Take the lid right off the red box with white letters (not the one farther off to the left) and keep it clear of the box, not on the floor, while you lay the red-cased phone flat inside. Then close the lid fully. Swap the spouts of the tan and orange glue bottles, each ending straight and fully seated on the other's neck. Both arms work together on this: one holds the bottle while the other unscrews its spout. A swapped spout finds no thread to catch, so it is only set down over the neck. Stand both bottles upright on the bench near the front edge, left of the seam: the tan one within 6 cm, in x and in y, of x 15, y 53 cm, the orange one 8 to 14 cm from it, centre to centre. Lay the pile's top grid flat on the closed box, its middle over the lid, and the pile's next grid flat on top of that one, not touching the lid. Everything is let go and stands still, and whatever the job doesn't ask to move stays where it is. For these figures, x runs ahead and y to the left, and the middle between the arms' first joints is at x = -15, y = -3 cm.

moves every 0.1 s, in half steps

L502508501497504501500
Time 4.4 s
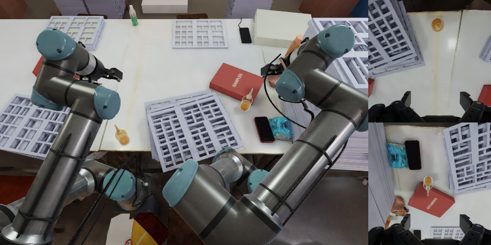C559 R585643390499587549400499499087 L420647389502589546400500504088

L504532500493512506500
L509570500484526513500
L511612494474540519500
L514650488463554525500
L514678478456568527500
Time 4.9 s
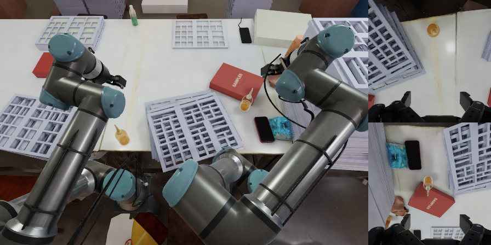C559 R585643390499587549400499499087 L421658389502593537402494520088

L513698464449576526500
L512702453447580523500
L509696443449580517500
L505678439451574512500
L503650442457564508500
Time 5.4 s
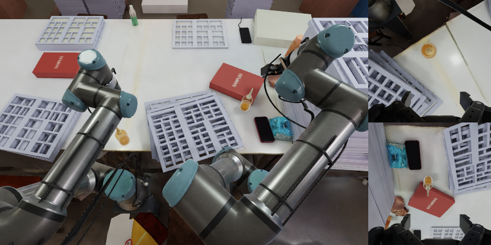C559 R585643390499587549400499499087 L423687382501599512419494558088

L501612452467548505500
L499574467480532502500
L501542478488518502500
L498522488494508499500
L501512494
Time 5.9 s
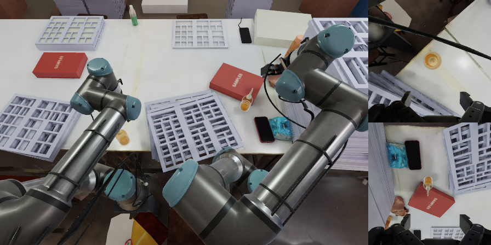C559 R585643390499587549400499499087 L423698377500600501430500571088

L499506497
hold
hold
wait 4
L488522488
L456570461
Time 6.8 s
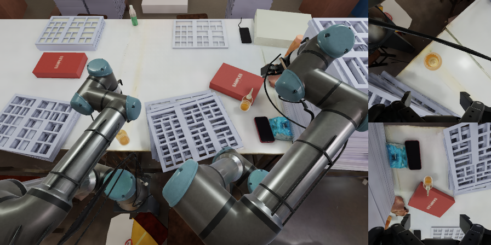C559 R585643390498587549400499499087 L422699377500600500430500571088

L428616430
L421628420
L437602434
L459568454
L479538473
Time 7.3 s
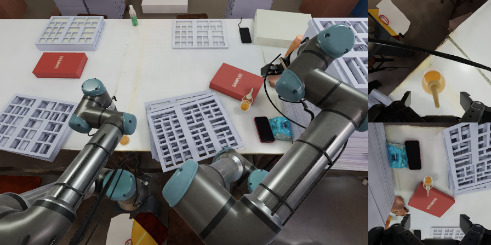C559 R585643390498587549400499499087 L413714367500600500430500571088

L490518487
L496508494
hold
hold
hold
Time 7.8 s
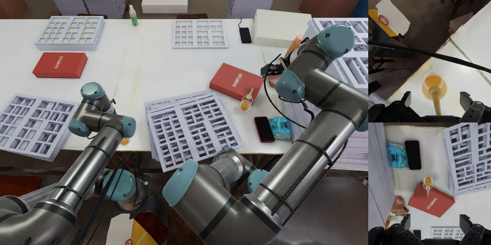C559 R585643390498587549400499499087 L412716366500600500430500571088

L501496503
L501496503
L501496503
hold
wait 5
L500508500500500500460
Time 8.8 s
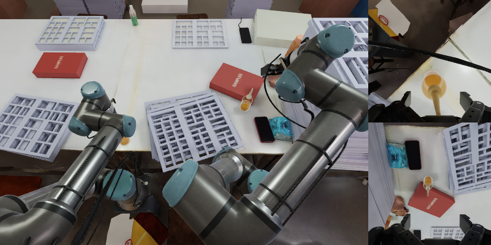C559 R585643390498587549400499499087 L412716366500600500430500571088

L500514500500500500460
L500514500500500500460
L499514497
L499510497500500500467
L499508497500500500483
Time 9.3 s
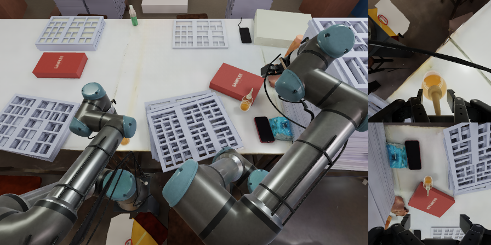C559 R585643390498587549400499499087 L412717366500600500430500571047

L499506497
L500504500499500502460
L500504500499500502460
L500504500500500500460
L501504498500500500460
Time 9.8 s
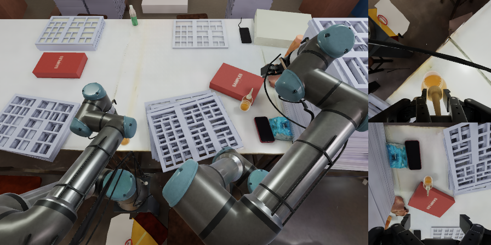C559 R585643390498587549400499499087 L412718366500600500430500571030

L499502497500500500467
L499502497500500500474
L499490497500500500474
L501480498500500500474
L501468498
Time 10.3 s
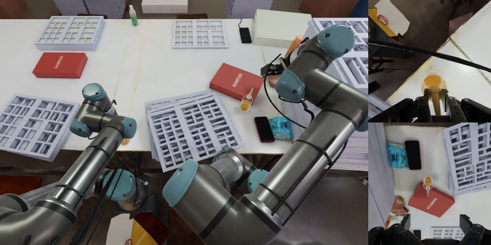C559 R585643390498587549400499499087 L412718366500600500430500571026

L500458500
L501464503
L499474502
L499482502
L499490502
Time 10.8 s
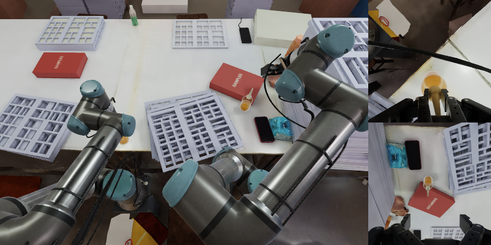C559 R585643390498587549400499499087 L412713366500600500430500571026

L499492502
L499494502
L499496502
hold
hold
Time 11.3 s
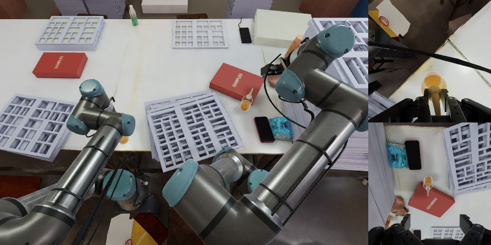C559 R585643390498587549400499499087 L412713366500600500430500571026

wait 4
L497500503500504500490
L489500504500510500490
L482498507500516500490
L472498510500522500490
L464496513500528500490
L455496513500534500490
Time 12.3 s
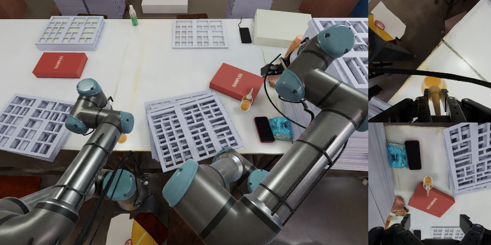C559 R585643390498587549400499499087 L409712367500600500436500577026

L446496514500540500490
L439496515500544500490
L431498514500548500490
L425498513500552500490
L418498513500554500490
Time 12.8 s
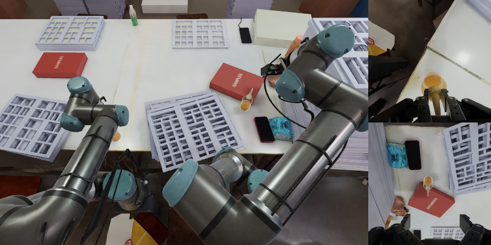C559 R585643390498587549400499499087 L400712369500600500456500590026

L413500510500556500490
L409500509500558500490
L406502505500560500490
L403502502500560500490
L403504497500558500490
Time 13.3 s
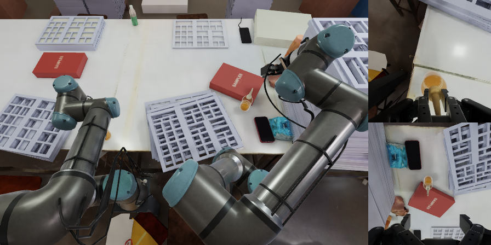C559 R585643390498587549400499499087 L388712370500600500481500598026

L402504495500558500490
L404506491500556500490
L407506488500554500490
L410508485500550500490
L418508484500546500490
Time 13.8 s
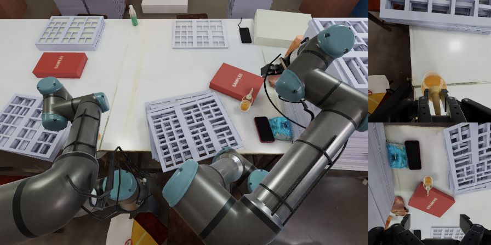C559 R585643390498587549400499499087 L372713369500600500513500599026

L424508485500542500490
L433506484500538500490
L443506486500532500490
L454504486500526500490
L467504490500518500490
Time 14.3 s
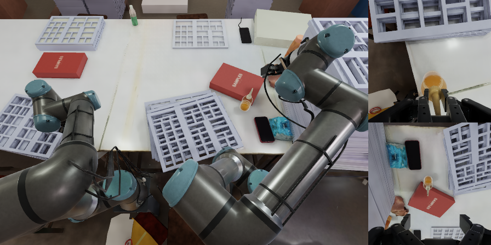C559 R585643390498587549400499499087 L362714367500600500531500595026

L478502495500512500490
L488502497500506500490
L494500499
hold
hold
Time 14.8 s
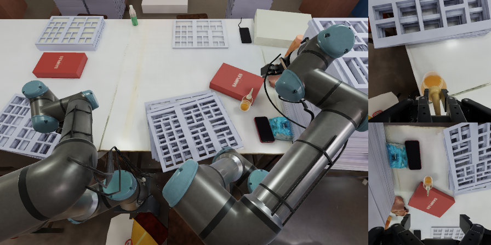C559 R585643390498587549400499499087 L360714366500600500535500594026

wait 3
R498500504
R495500515500496500500
R489500535501492498500
R478502560502486496500
R465504587504480495500
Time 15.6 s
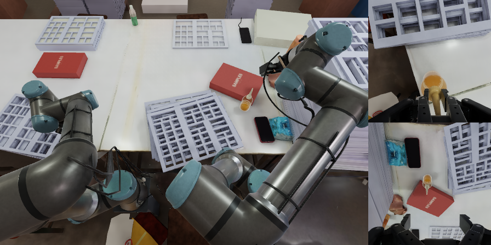C559 R584643393497587550400499496087 L360714366500600500535500594026

R444508615504474495500
R417514641506468496500
R384524661509462495500
R344534679509458495500
R298548689511454496500
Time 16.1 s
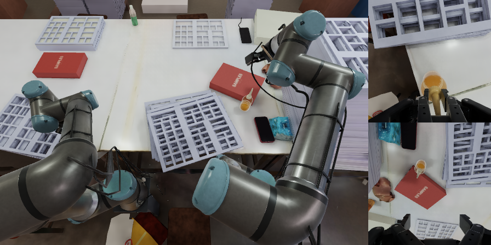C559 R570646414491585551402502479087 L360714366500600500535500594026

R330542647510464498500
R289554644512462498500
R245568636513460499500
R287556604509468500500
R231572597511462500500
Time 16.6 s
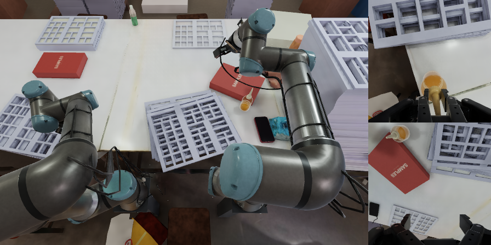C559 R539654436481583553409505460087 L360714366500600500535500594026

R296556564508472501500
R232576554509466504500
R293560535507474503500
R222582519511468505500
R283564508509474504500
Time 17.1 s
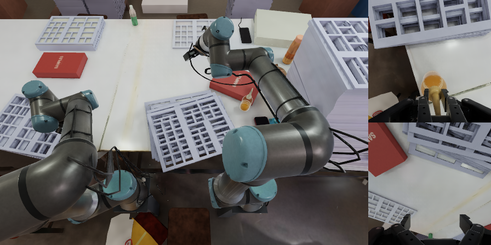C559 R507663444472580553415506447087 L360714366500600500535500594026

R212588485510468507500
R276570479507474505500
R209596446508468508500
R275576451506476507500
R214600411507468509500
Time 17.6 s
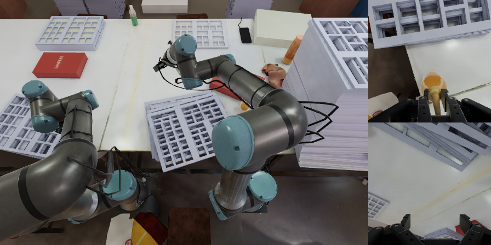C559 R469675441462577551424506435087 L360714366500600500535500594026

R281578423506476507500
R228602378507470509500
R293580400505476509500
R248602352506470511500
R310580381505478509500
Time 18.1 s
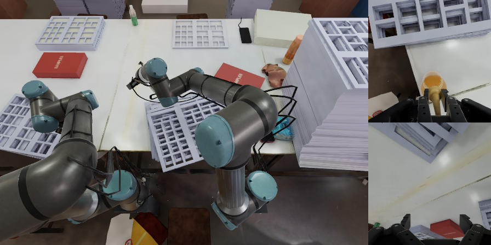C559 R429690425451573547435505424087 L360714366500600500535500594026

R275600331504472511500
R331578366503480508500
R305596320504474511500
R354574359503482508500
R336590320502478510500
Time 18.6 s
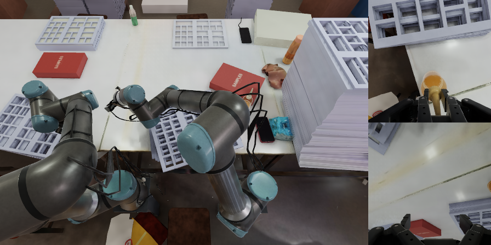C559 R403702404442570542444504417087 L360714366500600500535500594026

R333600293502476512500
R367580329500480509500
R371584315500478511500
R387578323500480509500
R404572334500482509500
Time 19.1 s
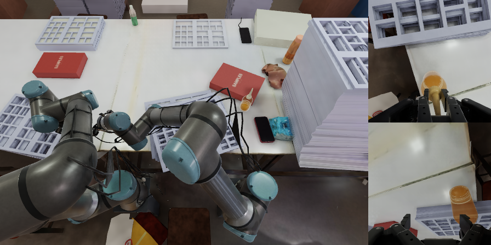C559 R380716375434566535454501411087 L360714366500600500535500594026

R427558366499486506500
R453540408500490504500
R472524444498494504500
R486512472
R493506486
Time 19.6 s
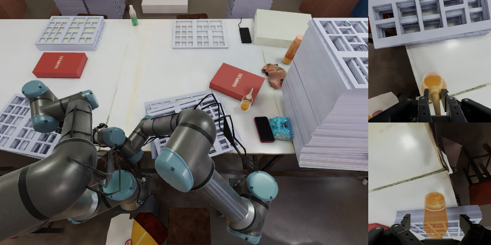C559 R373721362431564532458500409087 L360714366500600500535500594026

R496504494
R497502497
hold
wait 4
R493506506 L500510500
R483514508 L500518500
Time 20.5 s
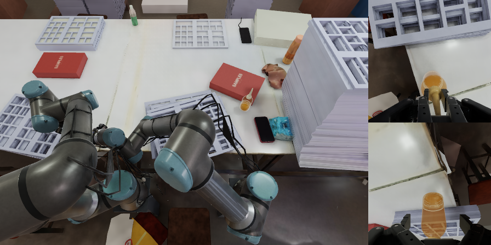C559 R372722361430564531459499409087 L360714366500600500535500594026

R477522512 L500522500
R470528513 L500524500
R470528513 L500520500
R470528513 L500516500
R476524511 L500510500
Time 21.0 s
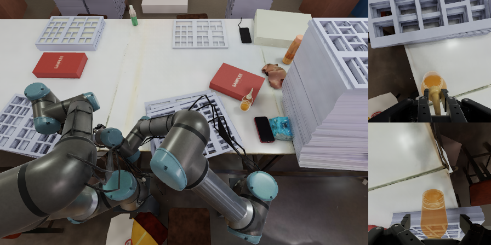C559 R368725363430564531459499409087 L360717366500600500535500594026

R476522511 L500506500
R478520510 L500504500
R478520510
R483516508
R486516507
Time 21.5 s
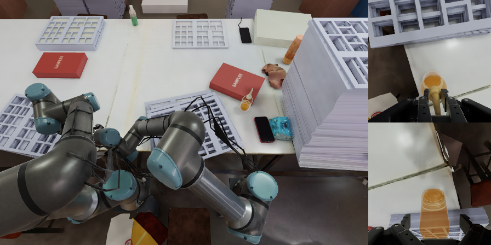C559 R365728364430564531459499409087 L360718366500600500535500594026

R486514507
R486514507
R487514505
R487512505
R489512504
